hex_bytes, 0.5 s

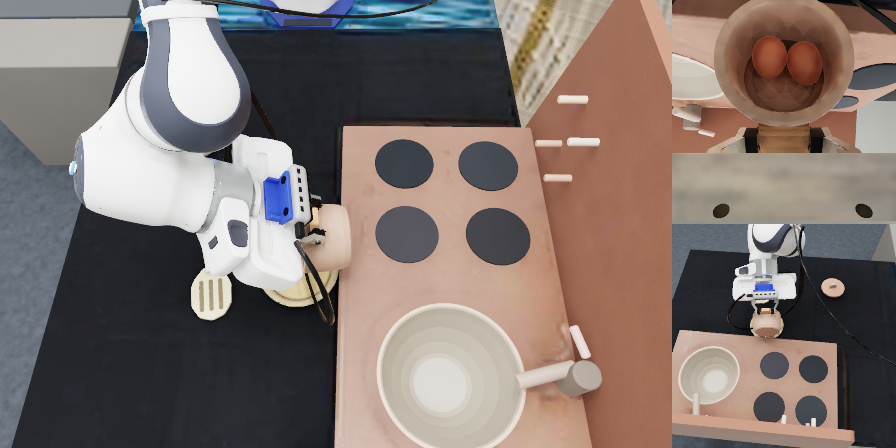R -41 573 301, 80 59 10, -11 -1 99, 36. Camera 737, -2 89 46, 100 2 0

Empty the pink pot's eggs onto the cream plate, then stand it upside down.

9247FE7A78035FD7FE9C5
